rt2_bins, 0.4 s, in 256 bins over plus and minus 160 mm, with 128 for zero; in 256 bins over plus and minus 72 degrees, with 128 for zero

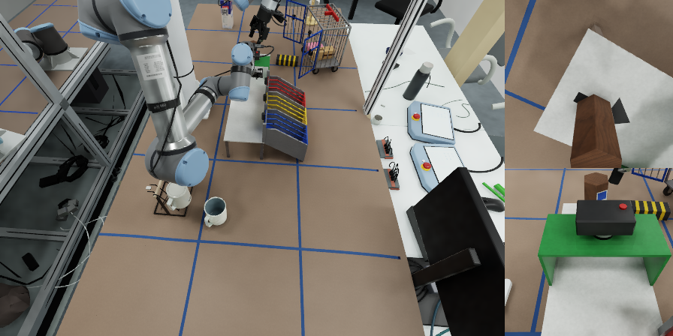R 343 -80 244, 1 64 -77, 100 -1 0, 78. L 352 221 251, -38 -20 -90, 48 -88 -1, 88. Camera 436 -1135 1007, -4 57 -82, 100 7 0

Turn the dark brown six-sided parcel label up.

0 128 128 128 128 128 128 29 134 118 130 128 127 70 29
